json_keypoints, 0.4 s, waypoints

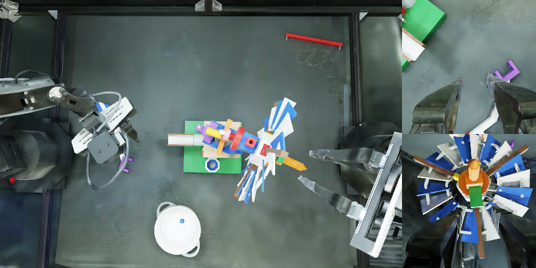R -12 -160 325, 31 68 -67, -91 42 1, 32. L 28 179 99, -42 -38 -83, -64 77 -2, 28. Camera 2 -4 694, 9 2 -100, 1 -100 -2
{"right": {"points": [-48.6, -241.6, 405.5, 11.9, -171.1, 325.2, -35.4, -149.2, 325.7]}, "left": {"points": [78.6, 224.2, 198.5, 13.0, 197.5, 98.8, 43.5, 160.8, 99.9]}}

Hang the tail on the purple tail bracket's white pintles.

{"right": {"points": [-48.7, -241.5, 405.5, 12.0, -171.1, 325.1, -35.6, -149.1, 325.6]}, "left": {"points": [75.1, 264.3, 179.0, 38.9, 271.0, 62.2, 54.2, 225.3, 64.8]}}
